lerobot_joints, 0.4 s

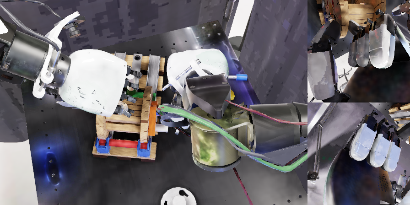R joints -8 -83 54 116 83 -149, 451 -57 125, 15 44 -89, -92 40 4, 22, tips 33 94 70, 33 46 76, 25 75 6, 39 75 -6, 52 74 -22. L joints 7 -92 123 118 -94 13, 503 71 131, 2 0 -100, -37 -93 -1, 12, tips 23 -86 66, 22 -47 69, 23 -72 9, 39 -70 -3, 56 -67 -12. Camera 171 74 698, 47 -14 -87, -29 -96 0
{"right_j1.pos": -8.2, "right_j2.pos": -83.2, "right_j3.pos": 54.3, "right_j4.pos": 115.5, "right_j5.pos": 82.8, "right_j6.pos": -149.3, "right_grip.pos": 24, "right_thumb_x.pos": 32.8, "right_thumb_y.pos": 94.0, "right_thumb_z.pos": 70.4, "right_index_x.pos": 33.3, "right_index_y.pos": 46.2, "right_index_z.pos": 75.5, "right_middle_x.pos": 24.6, "right_middle_y.pos": 74.8, "right_middle_z.pos": 6.2, "right_ring_x.pos": 39.4, "right_ring_y.pos": 75.1, "right_ring_z.pos": -6.1, "right_little_x.pos": 52.2, "right_little_y.pos": 74.2, "right_little_z.pos": -22.3, "left_j1.pos": 7.0, "left_j2.pos": -91.7, "left_j3.pos": 122.9, "left_j4.pos": 118.3, "left_j5.pos": -93.5, "left_j6.pos": 12.5, "left_grip.pos": 12, "left_thumb_x.pos": 23.3, "left_thumb_y.pos": -86.5, "left_thumb_z.pos": 66.4, "left_index_x.pos": 22.5, "left_index_y.pos": -47.2, "left_index_z.pos": 68.6, "left_middle_x.pos": 22.7, "left_middle_y.pos": -72.2, "left_middle_z.pos": 8.7, "left_ring_x.pos": 39.3, "left_ring_y.pos": -70.5, "left_ring_z.pos": -3.2, "left_little_x.pos": 55.8, "left_little_y.pos": -67.1, "left_little_z.pos": -12.2}

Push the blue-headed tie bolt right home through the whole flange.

{"right_j1.pos": -8.1, "right_j2.pos": -83.1, "right_j3.pos": 54.2, "right_j4.pos": 115.6, "right_j5.pos": 82.8, "right_j6.pos": -149.4, "right_grip.pos": 30, "right_thumb_x.pos": 32.9, "right_thumb_y.pos": 93.4, "right_thumb_z.pos": 70.3, "right_index_x.pos": 33.3, "right_index_y.pos": 46.4, "right_index_z.pos": 75.5, "right_middle_x.pos": 24.6, "right_middle_y.pos": 74.8, "right_middle_z.pos": 6.2, "right_ring_x.pos": 39.4, "right_ring_y.pos": 75.1, "right_ring_z.pos": -6.0, "right_little_x.pos": 52.2, "right_little_y.pos": 74.2, "right_little_z.pos": -22.4, "left_j1.pos": 6.8, "left_j2.pos": -91.7, "left_j3.pos": 122.8, "left_j4.pos": 118.8, "left_j5.pos": -93.5, "left_j6.pos": 12.2, "left_grip.pos": 33, "left_thumb_x.pos": 23.1, "left_thumb_y.pos": -90.0, "left_thumb_z.pos": 67.6, "left_index_x.pos": 22.4, "left_index_y.pos": -44.7, "left_index_z.pos": 69.6, "left_middle_x.pos": 22.8, "left_middle_y.pos": -72.2, "left_middle_z.pos": 8.8, "left_ring_x.pos": 39.3, "left_ring_y.pos": -70.5, "left_ring_z.pos": -3.2, "left_little_x.pos": 55.8, "left_little_y.pos": -67.1, "left_little_z.pos": -12.2}
